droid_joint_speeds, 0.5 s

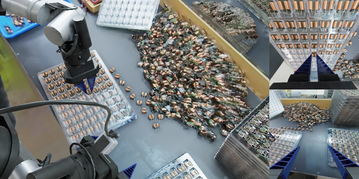R joints 47 -20 14 -142 -8 30 -88, 245 -215 131, 81 12 -57, 13 -99 -3, 103. L joints -40 40 -53 -104 55 78 -56, 289 71 46, -2 -18 -98, 100 -9 0, 18. Camera 115 -467 914, 30 44 -85, 82 -57 0

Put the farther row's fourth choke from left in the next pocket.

[-0.21, -0.25, -0.14, 0.05, -0.40, 0.10, 0.18, 0.40, 0.00, 0.00, -0.01, -0.01, -0.02, 0.00, -0.02, 0.68]
